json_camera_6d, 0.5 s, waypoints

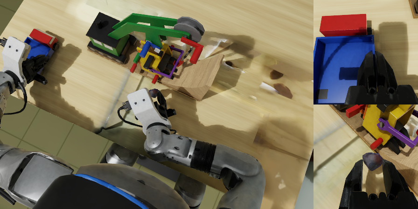R -8 -24 672, -7 -70 71, 91 -34 -24, 27. L -329 -138 725, 38 -58 72, 89 44 -11, 3. Camera 712, 0 -21 -98
{"right": {"position": [-0.008, -0.024, 0.672], "rotation": [-0.414, -0.631, -0.656, 0.907, -0.342, -0.243], "gripper": 0.027}, "left": {"position": [-0.329, -0.138, 0.725], "rotation": [0.252, -0.682, -0.686, 0.891, 0.440, -0.110], "gripper": 0.003}}

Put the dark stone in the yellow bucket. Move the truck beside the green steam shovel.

{"right": {"position": [0.029, -0.033, 0.669], "rotation": [-0.461, -0.681, -0.569, 0.859, -0.183, -0.478], "gripper": 0.011}, "left": {"position": [-0.329, -0.138, 0.725], "rotation": [0.254, -0.682, -0.686, 0.891, 0.441, -0.108], "gripper": 0.000}}
